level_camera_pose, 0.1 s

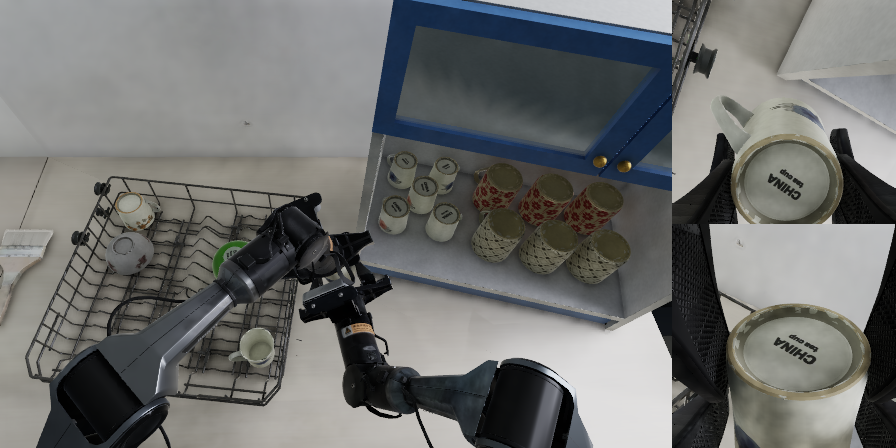R 32 702 337, -20 22 95, 91 -33 27, 68. L 23 667 328, 24 93 29, 91 -32 27, 54. Camera 871, 4 85 52, 100 -4 0
R508676334480522595591467527068 L506667332524593529591468527054

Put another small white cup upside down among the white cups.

R508676334480521596591467527041 L506667332524593529591468527041
